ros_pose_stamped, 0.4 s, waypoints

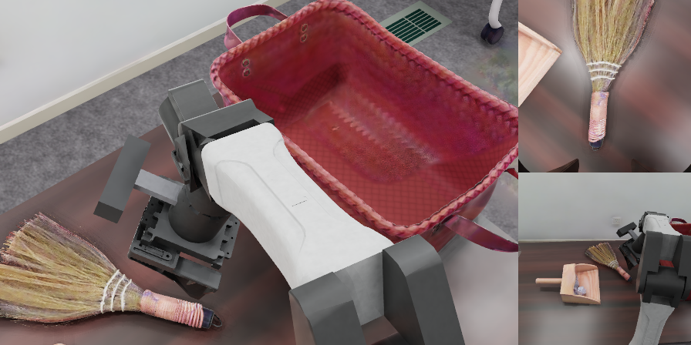R 386 122 101, 14 38 -92, 92 -39 -2, 58. Camera -21 142 777, 62 -13 -78, -21 -98 0
pose: {position: {x: 0.3860, y: 0.1223, z: 0.1008}, orientation: {x: -0.818, y: -0.538, z: -0.164, w: 0.122}}
gripper: {position: 0.0584}

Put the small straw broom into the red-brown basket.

pose: {position: {x: 0.4038, y: 0.1849, z: 0.0691}, orientation: {x: -0.833, y: -0.511, z: -0.177, w: 0.119}}
gripper: {position: 0.0587}
